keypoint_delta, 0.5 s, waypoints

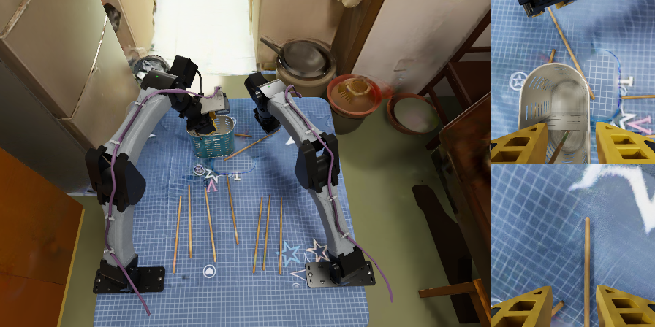R 89 848 612, 13 95 27, 53 17 -83, 28. L -94 729 534, 52 84 13, 13 7 -99, 32. Camera 920, 1 88 47, 100 -1 0

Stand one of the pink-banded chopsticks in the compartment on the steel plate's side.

R497509499512501495507497502 L501505497500497478500505487
